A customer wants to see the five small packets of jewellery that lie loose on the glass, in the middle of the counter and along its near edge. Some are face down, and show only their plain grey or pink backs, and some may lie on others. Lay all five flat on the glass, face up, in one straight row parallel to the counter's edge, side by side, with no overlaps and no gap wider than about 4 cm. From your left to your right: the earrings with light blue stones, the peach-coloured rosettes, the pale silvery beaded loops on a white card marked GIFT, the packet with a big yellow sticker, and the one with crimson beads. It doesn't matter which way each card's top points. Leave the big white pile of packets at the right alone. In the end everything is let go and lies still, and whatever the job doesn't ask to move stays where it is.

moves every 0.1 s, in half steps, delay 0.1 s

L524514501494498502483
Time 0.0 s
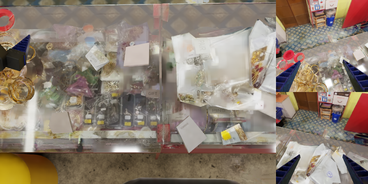C576 R585666322479561576596501526104e611665226 L428664323523557578596501471104e398665226

L546528502488496501483
L564534503484496503490
L564536505484496503500
L566534503484498503500e502474548
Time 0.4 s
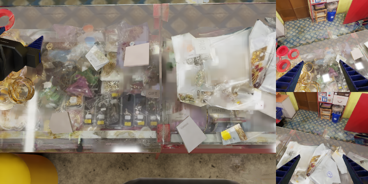C576 R585666322479561576596501526104e611665226 L436670324520565574597499475088e399664232

L564536503484496503500e502470550
L560538505484494505500
L562540503484496505500
L564538505484496503500e525478559
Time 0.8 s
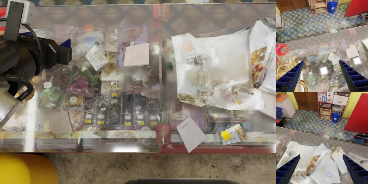C576 R585666322479561576596501526104e611665226 L449677324515574566598499479087e402660243

L564538505482494503500e523470559
L560538505482496505500
L560540505484496503500
L560540505484494503500
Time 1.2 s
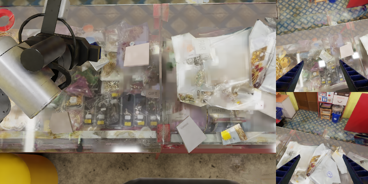C576 R585666322479561576596501526104e611665226 L462685325511582557599498483087e409657255

L560540503482494503500e542474550
L562540503482494503500e538466548
L556540507484494505500
L560540505484494503500
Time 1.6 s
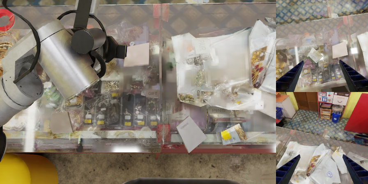C576 R585666322479561576596501526104e611665226 L474694326507588546599498488087e419654264

L556542505484494503500
L552542504484494503500e551474532
L544538504486494503500e541468530
L530524505490496504500
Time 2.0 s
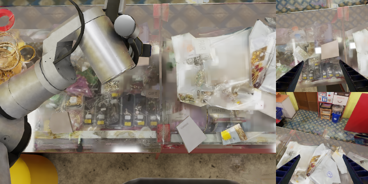C576 R585666322479561576596501526104e611665226 L486702326504593536600499492087e431652270

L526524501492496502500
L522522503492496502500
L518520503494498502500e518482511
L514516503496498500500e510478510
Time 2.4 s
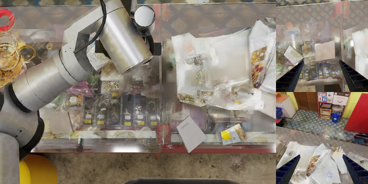C576 R585666322479561576596501526104e611665226 L491707326502595530600500494087e438650273

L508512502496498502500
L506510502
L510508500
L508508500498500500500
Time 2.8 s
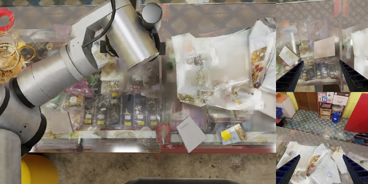C576 R585666322479561576596501526104e611665226 L493710327501596528600500495087e440647274

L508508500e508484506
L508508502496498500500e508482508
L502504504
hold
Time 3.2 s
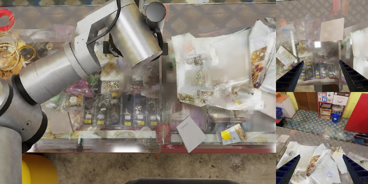C576 R585666322479561576596501526104e611665226 L494711327501597526600500496087e441646275

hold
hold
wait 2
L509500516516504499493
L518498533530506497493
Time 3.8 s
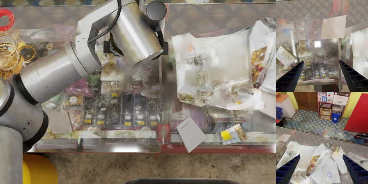C576 R585666322479561576596501526104e611665226 L495711328501596528600500496086e441646275

L522500535534506498495
L522500537534506498500
L513502519520504499500
L509504514516504499500
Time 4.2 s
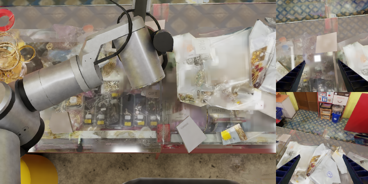C576 R585666322479561576596501526104e611665226 L500711335504587549600500492080e440649274

L511500525522502497500
L511504521520502499500
L508502510512502501500
L508504506510502498500
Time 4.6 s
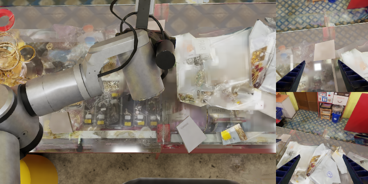C576 R585666322479561576596501526104e611665226 L501711340505580560600500490080e439651273

L508504510512502499500
L506508508510502498500
L508506506508502498500
L506506506508502498500
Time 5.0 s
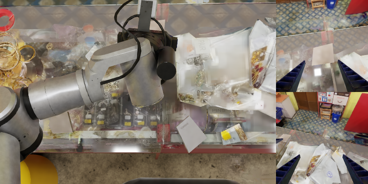C576 R585666322479561576596501526104e611665226 L503712342507575566599500489080e439653272

L506504506510502498500
L506504506510502498500
L504504502
hold
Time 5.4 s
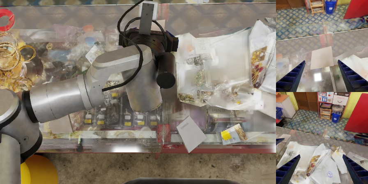C576 R585666322479561576596501526104e611665226 L504712343509571570599500487080e438654271

hold
hold
R484512507494510502489 L501488524492502490500
R465526512490518504489 L500478550487506477500
